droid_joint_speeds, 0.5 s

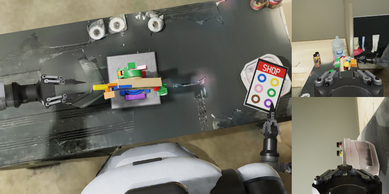R joints -88 71 31 42 118 -13 -75, 225 -496 108, 96 -27 2, 3 2 -100, 8. L joints 14 -10 44 -101 -59 -20 59, 345 142 446, -1 -96 -29, -100 2 -3, 27. Camera 118 1 1500, 16 -3 -99, -18 -98 0

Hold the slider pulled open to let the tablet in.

[-0.01, 0.00, 0.00, 0.02, 0.00, 0.00, 0.00, 1.00, 0.00, 0.00, 0.00, -0.01, 0.00, 0.01, -0.01, 0.70]
